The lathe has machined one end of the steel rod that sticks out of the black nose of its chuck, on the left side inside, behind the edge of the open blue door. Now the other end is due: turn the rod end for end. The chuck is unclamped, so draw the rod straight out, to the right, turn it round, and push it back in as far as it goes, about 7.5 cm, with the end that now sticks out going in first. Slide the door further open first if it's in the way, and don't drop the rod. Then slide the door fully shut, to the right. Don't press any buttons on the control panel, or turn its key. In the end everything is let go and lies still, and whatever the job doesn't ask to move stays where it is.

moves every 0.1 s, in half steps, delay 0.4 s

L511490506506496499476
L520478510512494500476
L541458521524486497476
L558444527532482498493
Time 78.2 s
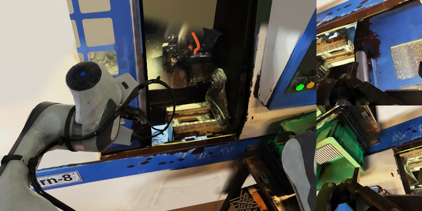C545 R603641348509588546402499520088e558598205 L473642374509588546402501517088e457598225

L570442535538478497500
L573446539542478494500
L551464529531482494500
L525498534520488496500
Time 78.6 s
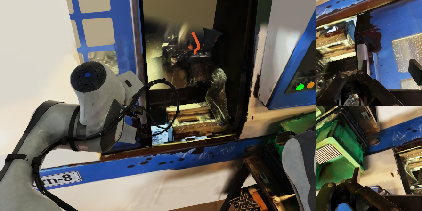C545 R603641348509588546402499520088e558598205 L475639377507585552401500514064e458598225

L508522539511492496500
L503536546507494496500
L504532540503496495500
L505530538
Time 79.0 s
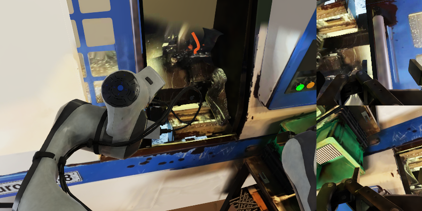C545 R603641348509588546402499520088e558598205 L486632383502575567400499505064e462597224

L505524534
L504520532
L501518528
L501514524
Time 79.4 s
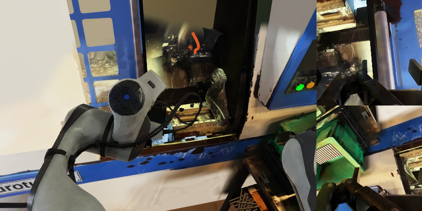C545 R603641348509588546402499520088e558598205 L486636388501572570400499503064e465594227

L502512522
L502512520
L502510520
L502510518
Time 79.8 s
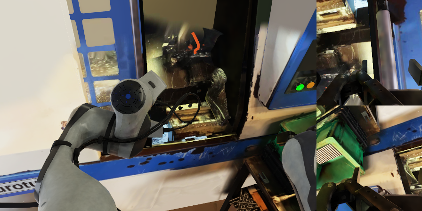C545 R603641348509588546402499520088e558598205 L486640392502572569400500503064e467590232

L501506516
L500502512
L500500508
L501496506
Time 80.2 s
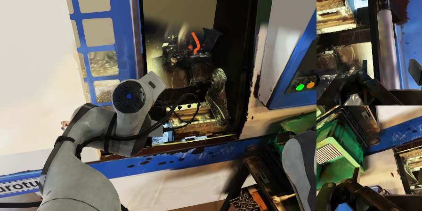C545 R603641348509588546402499520088e558598205 L486642394502572569400500503064e467587235

L501496506
L501496506
L501496506
L501496506
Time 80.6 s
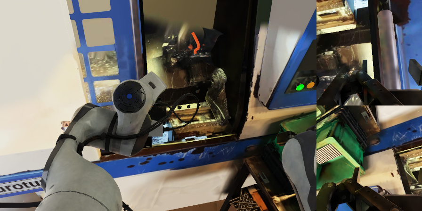C545 R603641348509588546402499520088e558598205 L486643395502572569400500503064e468586236

L501496506
L499496506
L499498504
hold
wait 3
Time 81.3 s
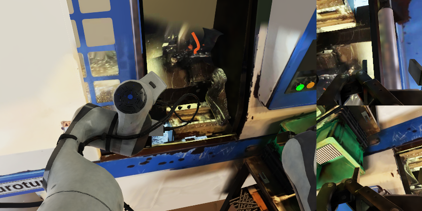C545 R603641348509588546402499520088e558598205 L487643395501572570400500502064e468586236

L500500502500500500460
L500500502500500500460
L500500500500500500460
L500500500500500500460
L500498500500500500470
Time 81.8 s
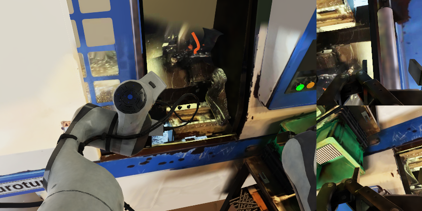C545 R603641348509588546402499520088e558598205 L486643395501572570400500502064e469586236

L499496496500502500477
L497496494500502500477
L493496493500502500477
L486496493
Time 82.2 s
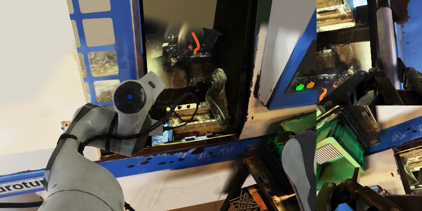C545 R603641348509588546402499520088e558598205 L486643395501572570400500501024e469586236

L478496490
L465496489
L450496485
L435496482
L425496480
L421496481
L427496482
L433496483
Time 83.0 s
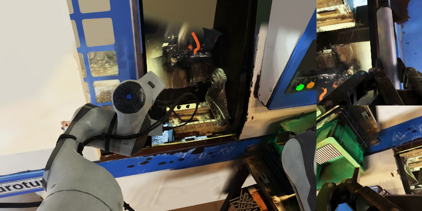C545 R603641348509588546402499520088e558598205 L485643395501572570400501502024e468586236

L442496485
L448496486
L455496487
L453496487
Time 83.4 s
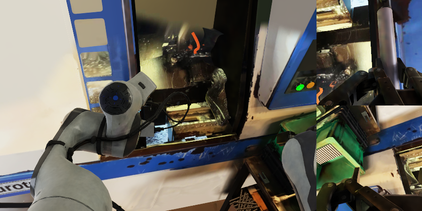C545 R603641348509588546402499520088e558598205 L479643394503572570400502502024e466587234

L450496485
L448496486
L452496485
L455496487
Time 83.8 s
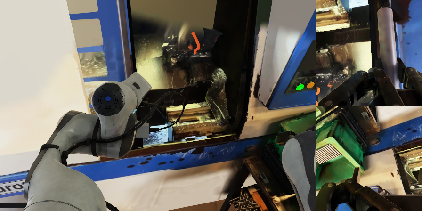C545 R603641348509588546402499520088e558598205 L477643394503572570400502502024e466588233

L459496488
L463496487
L465496489
L465496489
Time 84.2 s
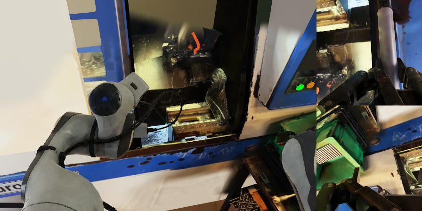C545 R603641348509588546402499520088e558598205 L475643393503572570400502502024e465589233

L465496489
L465496489
L465496489
L465496489
L465496489
L465496489
L465496489
R500500500500500500460 L484496491501498504526
R500500500500500500460 L503496495501498504526
R500500500500500500460 L502482481501498504526
R500500500500500500476 L502470469501500504518
R500500500500500500491 L498450447
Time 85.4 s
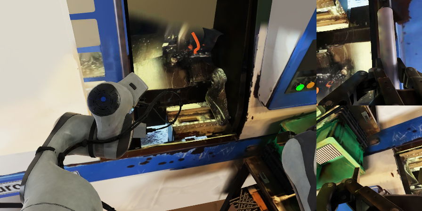C545 R603641348509588546402499520088e558598205 L475643393503572570400502502024e465589233

L496434425498502502500
L496432419
R484504513499500506500 L495456413488510502500
R467508529498502513500 L495486413476518503500
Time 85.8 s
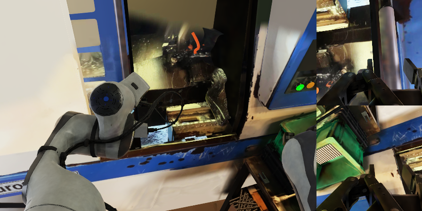C545 R603641348509588546402499520046e558598205 L475642393502572570400501502050e466590232

R444514548498504523500 L498512429472522503500
R429516563498506529500 L500522447474524501500
R428516569498506529500 L503524463478522500500
R427512575498506529500 L504522469480520500500
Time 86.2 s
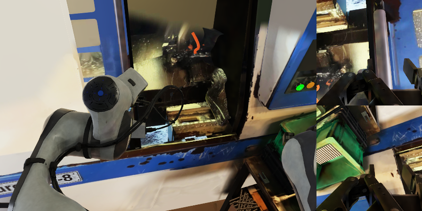C545 R603642348508588546402499520047e559597205 L473635384501575567400500501050e465597224

R426510578496506529500 L503518475482518500500
R424508580496508531500 L502516479482518500500
R443504562496506523500 L503512483486516501500
R443504564496508523500 L504508487488514500500
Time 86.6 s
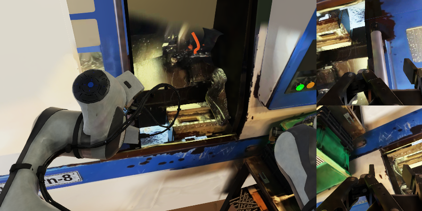C545 R593645354498589546403487521047e564593208 L472638378504582557400500507050e462600222

R437504565497508527500 L504508489488514500500
R428506571498508531500 L504508489488514500500
R443504560496506523500 L502504489490512500500
R443506562497506525500 L504502491492510500500
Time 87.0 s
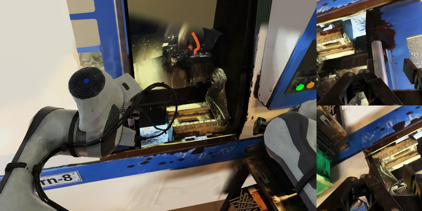C545 R584648363487589545406475522047e570586216 L472641375506585552401500511050e460600222

R440506567497508527500 L505498493494510499500
R431506575498508531500 L505498493494510499500
R447504561497506525500 L505498493494510499500
R445506564497506525500 L505498493494510499500
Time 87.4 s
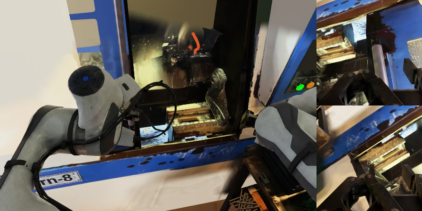C545 R574650370477587544410464524047e574580224 L472642375507587549401500513050e460599223

R442506568497508527500 L505498493494510499500
R433506574498508531500 L504498491494510499500
R447506561498506523500 L503496493496508499500
R446508566498504523500 L502498498
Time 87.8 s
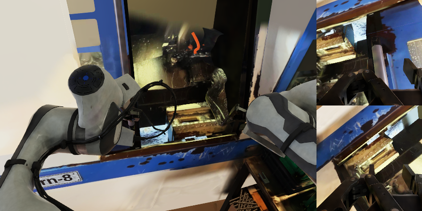C545 R566652378467584544416453526047e577576233 L472642375507587549401500513050e460599224

R443508570499504525500
R433508576500504529500
R452506565500502522500
R450510567500502520500
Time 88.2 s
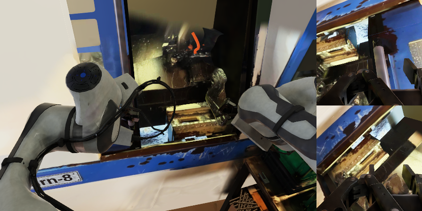C545 R557654385458580544423443530047e580573242 L472642374509588547401501516050e458598224

R445508572500504522500
R436508578501504526500
R450508567502504520500
R448510569500504520500
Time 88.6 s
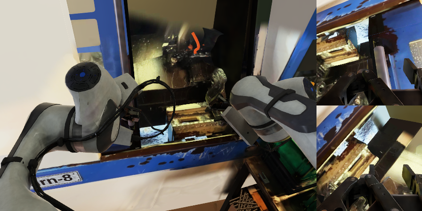C545 R548656392449574543432434532047e581571253 L472642374509588547401501517050e458598224

R445510574500504522500
R434510578501504526500
R448508565502502520500
R446510568500502522500
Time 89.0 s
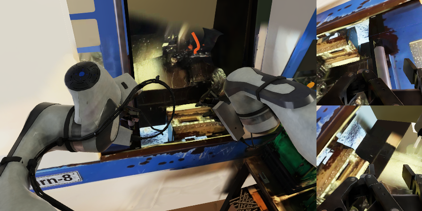C545 R539657400441568544441427534047e579570263 L472642374509588546402501518050e457598224

R441508571501502526500 Le490502500
R432506577502502530500 Le490502500
R448506565502502522500
R446510568502502520500
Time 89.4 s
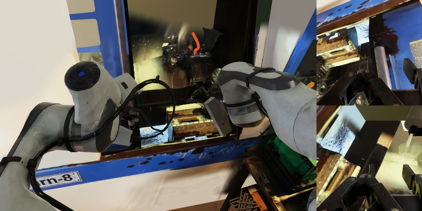C545 R531660408435562545450421536047e575570273 L473642374509588546402501518050e457598224

R439508571501502524500
R430508577501504528500
R445506564502502522500
R441512565502502520500
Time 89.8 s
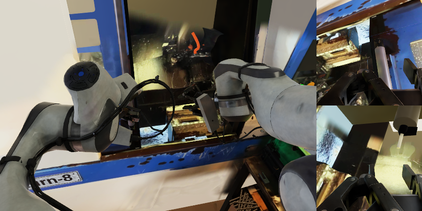C545 R522662415429553545461416538047e570572283 L473642374510588546402501518050e457598224

R434512566502502520500
R422512570503504524500
R440508557503502518500
R438514557503502516500
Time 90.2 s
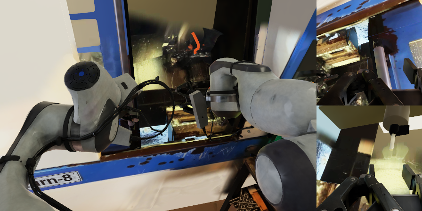C545 R514664423424545546472413540047e565575292 L472642374509588546402500519050e456598225

R439512555505502513500
R439508555505502513500
R454506544504502511500
R459504539504502509500
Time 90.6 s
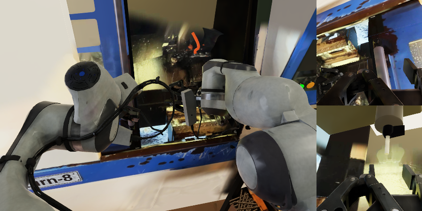C545 R505667430420538547481411541047e561579300 L472642374509588546402501518050e456598225

R464502536504502509500
R466500533504502509500
R467498531506500509500
R471498528505500507500
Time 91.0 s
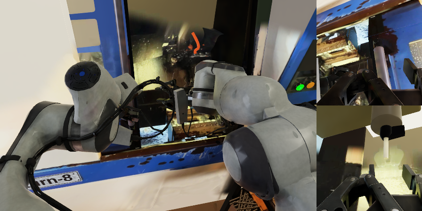C545 R497669435419535547486410541047e557583306 L472642374509588546402501518050e456598225

R474498525505500507500
R474498525504502507500
R476498523504502507500
R476498523503502506500
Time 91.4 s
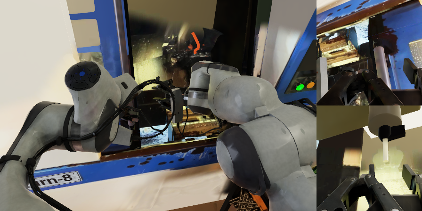C545 R493670438418532548488410541047e555585309 L472642374509588546402501518050e456598225

R482496520505502505500
R485494517505502505500
R489494516
R493494514
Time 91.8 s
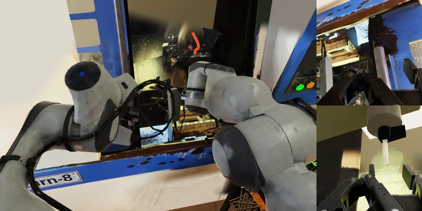C545 R491671439418531548490410542047e554587311 L472642374509588546402501518050e456598225

R493492514
R493492514
R493492514
R492492512
